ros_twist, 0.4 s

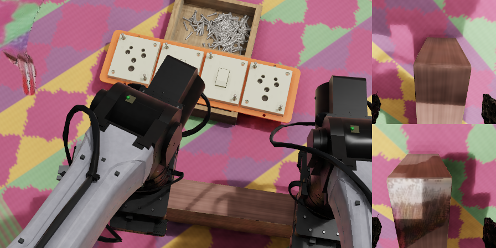R 161 -159 102, -7 0 -100, -99 16 7, 88. L 191 57 105, -5 2 -100, 99 -14 -6, 89. Camera -6 0 922, 34 1 -94, 0 -100 -1

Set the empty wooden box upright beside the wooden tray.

right_twist: {linear: {x: 0.000, y: 0.000, z: -0.028}, angular: {x: 0.01, y: 0.01, z: 0.01}}
right_gripper: {position: 0.088}
left_twist: {linear: {x: 0.000, y: -0.001, z: -0.025}, angular: {x: 0.01, y: 0.00, z: 0.00}}
left_gripper: {position: 0.088}
